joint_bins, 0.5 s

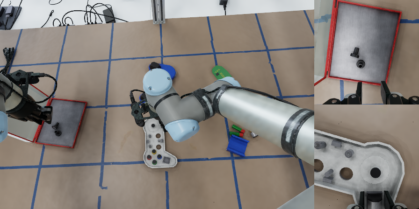R joints 117 -63 106 -134 -91 -80, 458 4 29, -1 -1 -100, 96 29 -1, 30. L joints -68 -87 -123 -60 90 21, 441 404 152, 0 0 -100, 1 -100 0, 30. Camera 171 -12 823, 42 4 -91, -3 -100 -6

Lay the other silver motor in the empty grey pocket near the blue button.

128 123 126 135 128 128 78 128 128 128 128 128 128 86
